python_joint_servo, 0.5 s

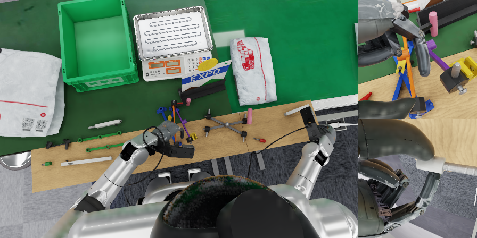R joints 1 -6 -42 -85 59 20 24, 256 -616 45, 20 -1 -98, 3 -100 2, 14, tips 63 144 97, 66 139 130, 26 100 80, 23 99 84, 8 124 87. L joints -17 5 -45 -91 -47 -38 6, 261 -8 116, -23 -37 -90, -84 55 -1, 26, tips 40 -133 111, 23 -138 146, -11 -109 87, -17 -111 85, -26 -133 88. Camera 155 10 1008, 22 -3 -98, -13 -99 0
right.servo_j([0.019, -0.110, -0.736, -1.487, 1.022, 0.345, 0.411])
right.gripper.move(0.014)
right.move_thumb(0.063, 0.144, 0.097)
right.move_index(0.066, 0.139, 0.130)
right.move_middle(0.026, 0.100, 0.080)
right.move_ring(0.023, 0.099, 0.084)
right.move_little(0.008, 0.124, 0.087)
left.servo_j([-0.294, 0.086, -0.785, -1.597, -0.822, -0.670, 0.102])
left.gripper.move(0.026)
left.move_thumb(0.040, -0.133, 0.111)
left.move_index(0.023, -0.138, 0.146)
left.move_middle(-0.011, -0.109, 0.087)
left.move_ring(-0.017, -0.111, 0.085)
left.move_little(-0.026, -0.133, 0.088)

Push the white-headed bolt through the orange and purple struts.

right.gripper.move(0.000)
left.servo_j([-0.496, 0.006, -0.823, -1.443, -0.747, -0.793, -0.059])
left.gripper.move(0.024)
